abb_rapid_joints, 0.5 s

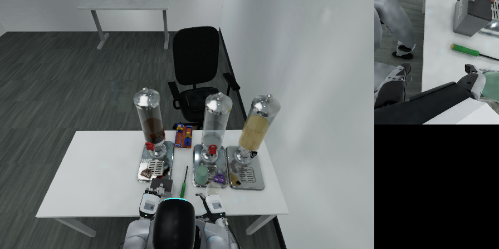R joints 50 -24 -3 -29 -52 -25 -4, 180 -85 99, 16 61 -78, 97 6 24, 96, tips 12 79 173, 12 197 176, -1 112 104, -22 117 102, -41 127 102. L joints 30 13 -7 7 96 2 68, 252 120 105, 75 -32 -57, 53 -22 82, 53, tips 13 100 166, 19 175 178, 17 112 102, 38 117 97, 57 126 93. Camera -128 -36 1108, 65 2 -76, 4 -100 0
T_ROB_R: MoveAbsJ [49.6,-24.3,-3.2,-29.0,-51.9,-25.3,-4.1], vmax, fine, tool0;
T_ROB_R: g_MoveTo 96.0;
T_ROB_R: Set_thumb [11.9,79.2,173.4];
T_ROB_R: Set_index [12.1,196.6,176.3];
T_ROB_R: Set_middle [-1.2,111.7,104.2];
T_ROB_R: Set_ring [-21.9,117.5,102.0];
T_ROB_R: Set_little [-41.0,127.2,101.9];
T_ROB_L: MoveAbsJ [30.3,13.1,-6.8,6.7,96.2,1.7,67.6], vmax, fine, tool0;
T_ROB_L: g_MoveTo 53.1;
T_ROB_L: Set_thumb [13.5,100.3,165.8];
T_ROB_L: Set_index [19.5,174.6,178.3];
T_ROB_L: Set_middle [17.0,111.8,101.8];
T_ROB_L: Set_ring [37.8,116.8,96.6];
T_ROB_L: Set_little [57.0,125.7,93.4];

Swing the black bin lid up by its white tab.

T_ROB_L: MoveAbsJ [35.5,20.2,-9.9,-15.4,92.5,3.5,44.4], vmax, fine, tool0;
T_ROB_L: g_MoveTo 49.6;
T_ROB_L: Set_thumb [13.5,100.1,165.8];
T_ROB_L: Set_index [19.5,174.8,178.3];
